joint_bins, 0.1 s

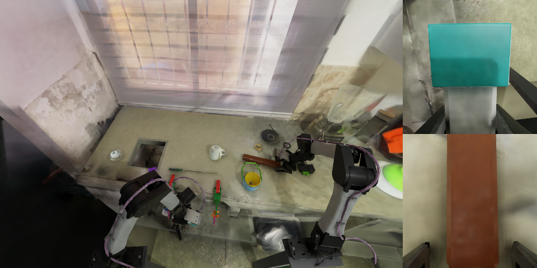R joints -11 120 73 -38 -30 -80, 391 -381 15, 16 47 -86, 95 -32 0, 60. L joints -51 129 47 -2 10 57, 173 136 -123, -7 -21 -98, -95 31 0, 30. Camera -79 64 875, 64 -3 -77, -4 -100 0

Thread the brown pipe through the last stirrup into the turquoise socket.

128 128 128 128 128 128 172 127 128 127 130 125 123 55
